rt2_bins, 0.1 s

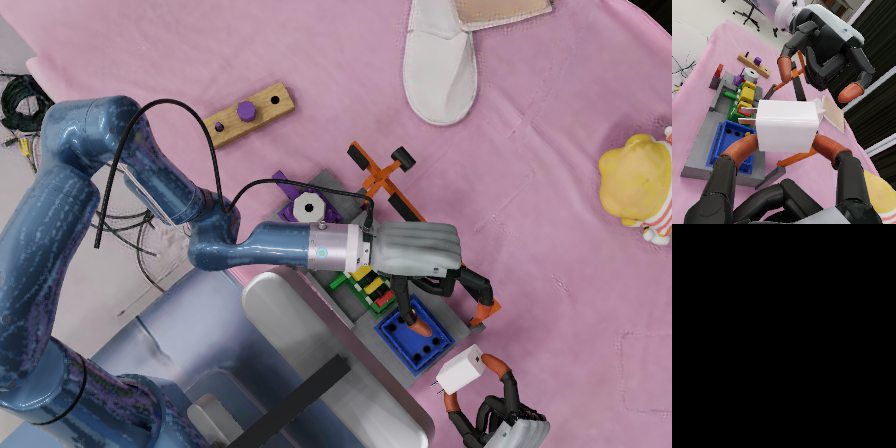R 342 -126 181, 33 88 -33, 83 -10 55, 50, tips 29 96 123, 23 138 141, 4 69 73, -14 77 68, -33 79 67. L 368 -61 224, -21 -87 -45, 86 -38 33, 60, tips -16 83 130, -3 136 152, 7 71 81, 25 77 72, 45 80 77. Camera 223 -9 1374, 10 11 -99, 74 -67 0

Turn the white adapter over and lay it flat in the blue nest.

0 128 127 129 131 130 126 255 128 128 128 128 128 128 128 128 128 128 128 128 128 128 128 126 123 127 126 131 128 81 128 128 128 128 128 128 128 128 128 128 128 128 128 128 128
